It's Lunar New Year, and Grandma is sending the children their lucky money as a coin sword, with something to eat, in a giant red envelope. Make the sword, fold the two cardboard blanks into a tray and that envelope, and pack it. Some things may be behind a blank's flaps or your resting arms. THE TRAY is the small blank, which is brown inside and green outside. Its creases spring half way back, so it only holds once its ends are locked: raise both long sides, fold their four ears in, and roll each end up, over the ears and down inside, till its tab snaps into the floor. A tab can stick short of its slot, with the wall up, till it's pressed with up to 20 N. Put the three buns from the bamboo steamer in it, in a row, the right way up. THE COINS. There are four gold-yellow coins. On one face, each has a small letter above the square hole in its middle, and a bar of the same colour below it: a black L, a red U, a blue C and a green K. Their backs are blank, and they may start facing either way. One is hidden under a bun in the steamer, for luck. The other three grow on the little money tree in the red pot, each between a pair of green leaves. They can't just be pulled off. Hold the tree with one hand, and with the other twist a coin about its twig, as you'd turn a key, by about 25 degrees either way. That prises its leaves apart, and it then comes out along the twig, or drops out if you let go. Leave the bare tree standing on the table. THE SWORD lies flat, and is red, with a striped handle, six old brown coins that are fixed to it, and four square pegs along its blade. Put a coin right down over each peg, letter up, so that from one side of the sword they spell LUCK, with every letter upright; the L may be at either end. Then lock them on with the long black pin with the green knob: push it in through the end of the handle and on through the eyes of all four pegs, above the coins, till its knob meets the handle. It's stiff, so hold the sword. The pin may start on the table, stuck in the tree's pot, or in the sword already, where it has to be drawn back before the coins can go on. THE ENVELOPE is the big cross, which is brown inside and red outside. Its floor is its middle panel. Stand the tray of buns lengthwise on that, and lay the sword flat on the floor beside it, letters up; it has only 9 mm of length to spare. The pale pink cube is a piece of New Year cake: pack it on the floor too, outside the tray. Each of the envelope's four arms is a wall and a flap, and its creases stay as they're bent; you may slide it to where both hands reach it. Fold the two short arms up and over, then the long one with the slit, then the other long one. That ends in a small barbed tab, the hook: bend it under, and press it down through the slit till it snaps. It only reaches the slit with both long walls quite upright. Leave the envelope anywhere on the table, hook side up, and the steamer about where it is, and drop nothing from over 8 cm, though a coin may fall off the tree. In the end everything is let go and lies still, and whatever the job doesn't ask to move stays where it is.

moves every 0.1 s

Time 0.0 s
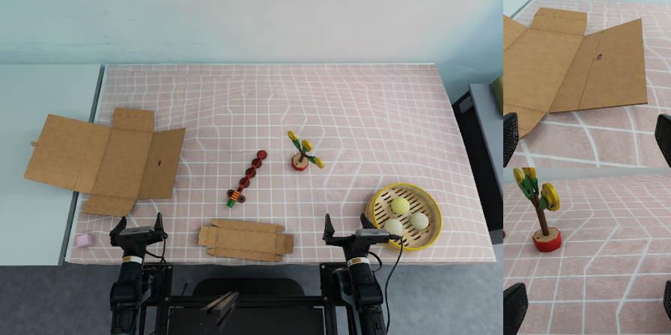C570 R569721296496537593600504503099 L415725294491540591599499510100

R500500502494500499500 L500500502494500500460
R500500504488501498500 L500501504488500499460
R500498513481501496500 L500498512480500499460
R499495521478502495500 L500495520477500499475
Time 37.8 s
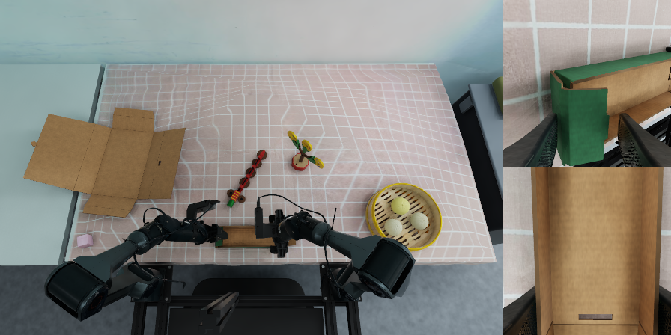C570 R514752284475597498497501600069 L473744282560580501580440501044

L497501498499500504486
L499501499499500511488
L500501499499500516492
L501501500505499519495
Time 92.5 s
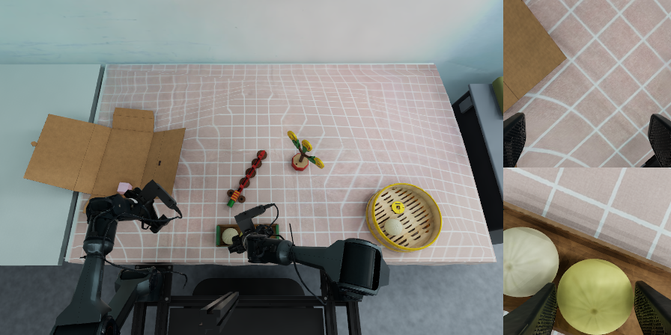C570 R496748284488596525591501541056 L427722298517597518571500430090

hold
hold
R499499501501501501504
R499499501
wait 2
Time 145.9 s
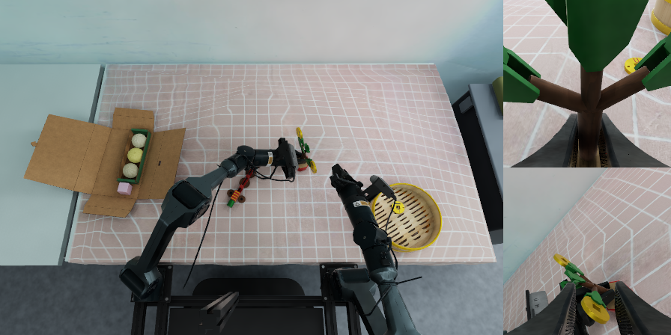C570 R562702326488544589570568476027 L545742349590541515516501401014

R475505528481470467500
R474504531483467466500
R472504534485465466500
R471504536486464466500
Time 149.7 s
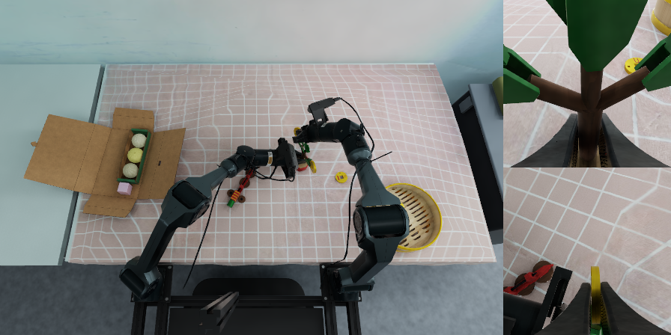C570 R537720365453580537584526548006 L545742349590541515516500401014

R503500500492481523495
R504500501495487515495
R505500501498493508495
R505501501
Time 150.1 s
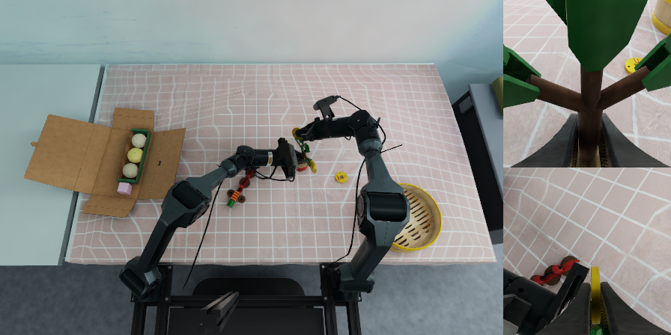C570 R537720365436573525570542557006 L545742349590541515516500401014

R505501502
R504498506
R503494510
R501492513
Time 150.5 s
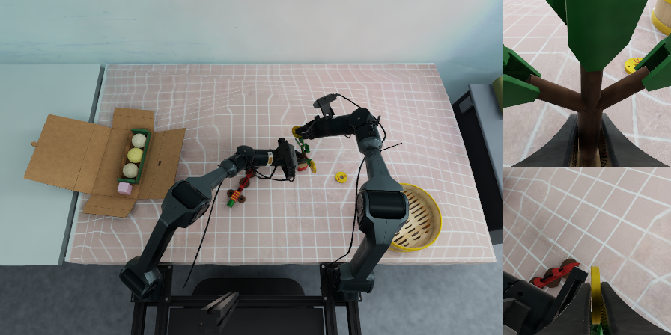C570 R536719367435572525570542558006 L545742349590541515516500401014

R501490513
R498488512501504497495
R495487511502506494495
R494486510503508491495
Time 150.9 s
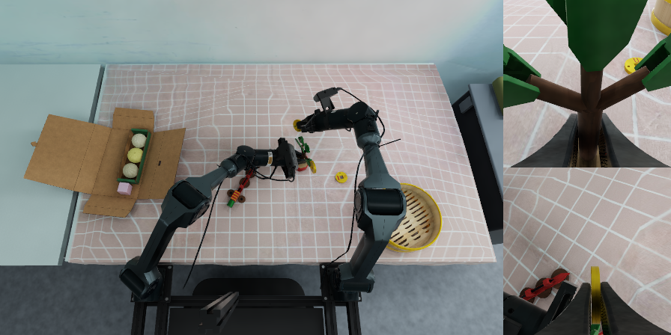C570 R537717371439574528573540555006 L545742349590541515516501401014

R493484511504508490495
R496484508504506493495
R498486504503503497495
R499489501
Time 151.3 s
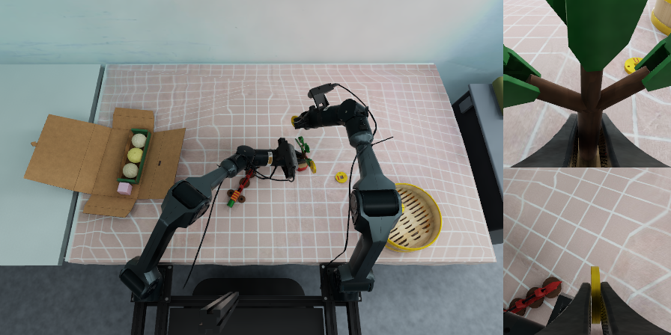C570 R535716374448579533580531551006 L545742349590541515516501401014

R500490500
R499490500
R499490500
R500490500
R499490500
R499490500
R499490500
R499491500
R499491499
R499491499
R499491499
R499491499
R499491499
R499492499
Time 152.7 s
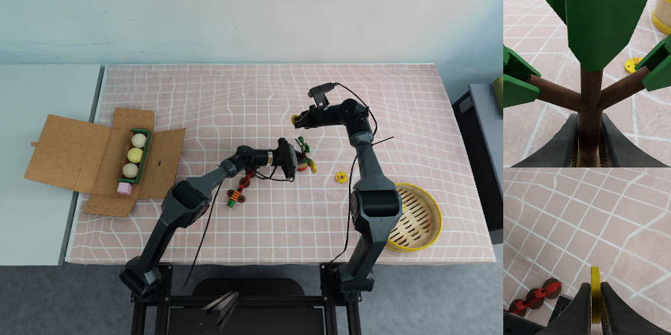C570 R535715374448579533580531551006 L545742349590541515516501401014

R499493499
R500493499
R500493499
R499493499
R499494499
R499494499
R499494499
R499493499
R511493504501506501495
R523495509501511503495
R532503504497525508495
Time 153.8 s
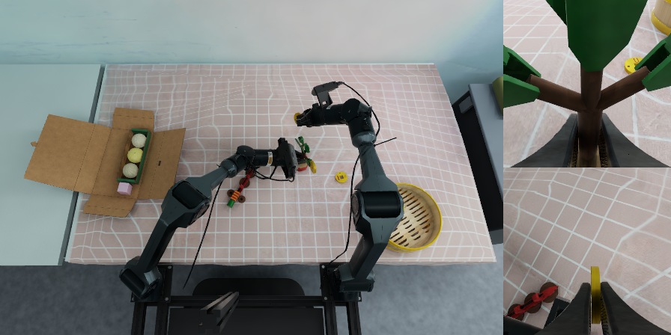C570 R539714375450578538583532546006 L545742349590541515516501401014

R536512496493535513495
R532517490491542517495
R528517488492545518495
R526515488494546518495
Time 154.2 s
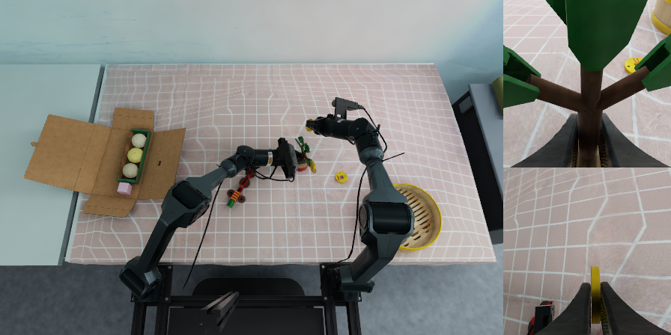C570 R548719372457575550589546508006 L545742349590541515516501401014

R525514489496546518495
R524514489498546518495
R524514488499546518495
R524516486499542518495
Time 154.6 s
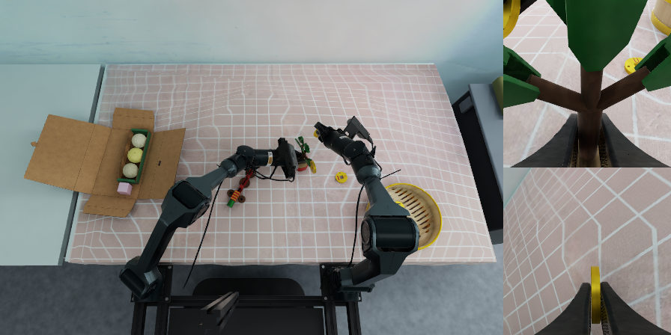C570 R557725367477570568567562459006 L545742349590541515516501401014

R525516485500539517495
R527517484500544515495
R519512488500532509495
R511506493500518504495
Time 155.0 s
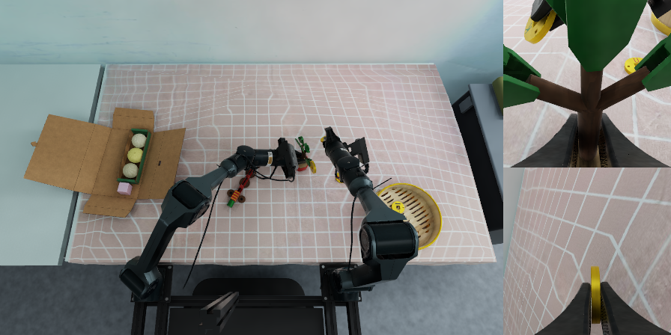C570 R564730363497567574535570438006 L545742349590541515516501401014

R504501496500506502495
R501500497
R500501497
R500502497
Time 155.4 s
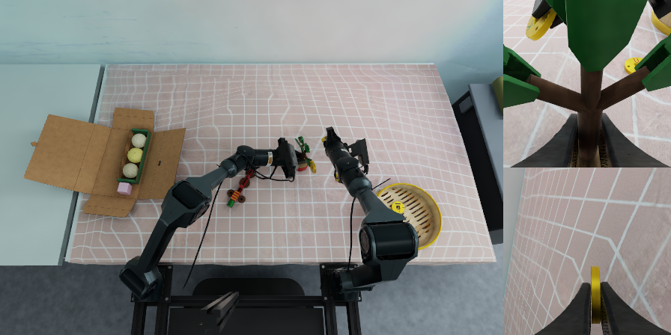C570 R565730363498567574533570437006 L545742349590541515516501401014

R500502497
R500502497
R500502497
R500502497
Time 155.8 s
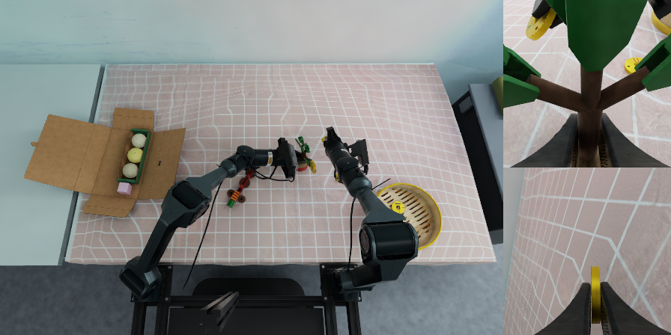C570 R565730363498567574532571437006 L545742349590541515516501401013

R500502497
R500502497
R500502497
R500502497
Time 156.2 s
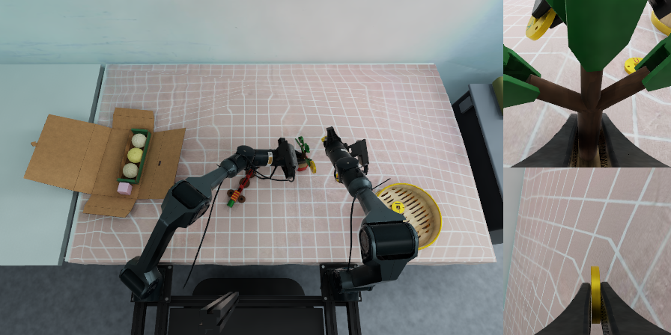C570 R565730363498567574532571437006 L545742349590541515516501401014

R500502497
R500502497
R500502497
R500502497
R500502497
R500502497
R500502497
R500502497
R500502497
R500502497
R500502497
R500502497
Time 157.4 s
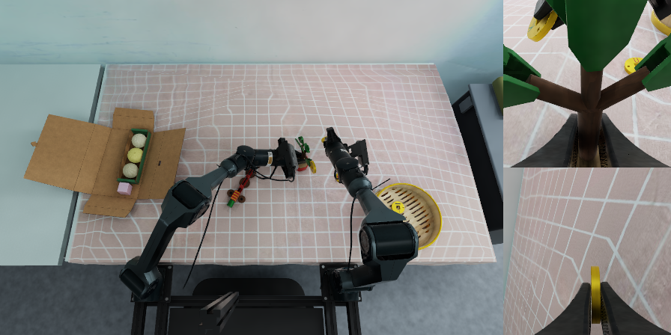C570 R565730362498567574532570437006 L545742349590541515516501401013

R500501498
hold
R508507494501510501495
R509508493502512502495
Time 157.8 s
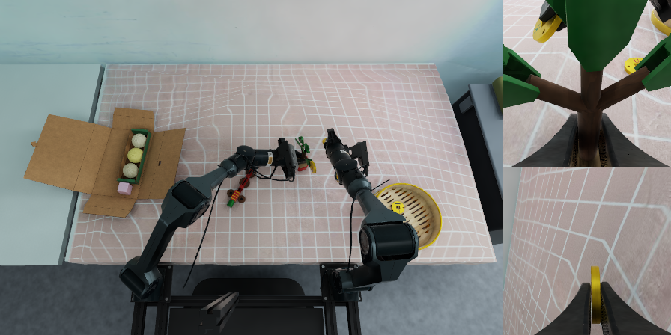C570 R566731361502567574529570435006 L545742349590541515516501401014

R516514489504522505495
R520517487506528506495
R525521484507533507495
R524532485502527504495
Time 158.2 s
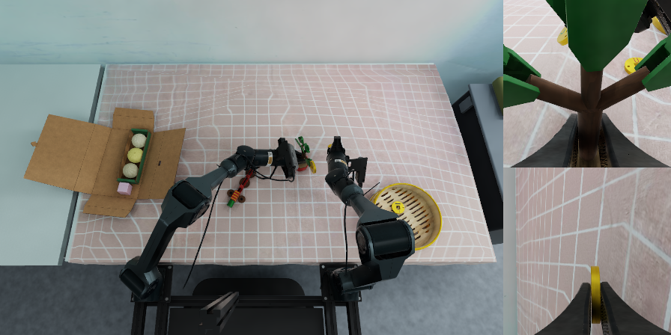C570 R571735357517564575508575435006 L545742349590541515516501401013

R520540487496519501495
R512535492495510500495
R506525495496504500495
R503518497
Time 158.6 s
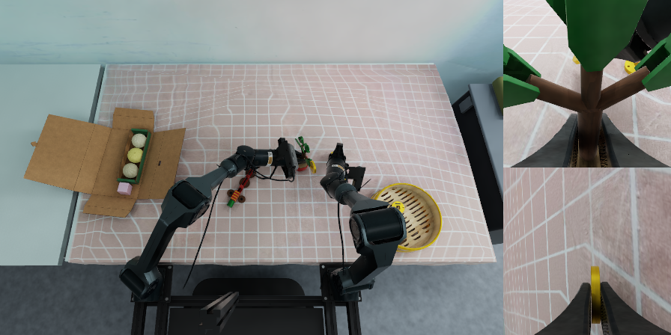C570 R575745354528566570496574432006 L545742349590541515516501401013

R502516499
R503513499
R503509498
R503507498
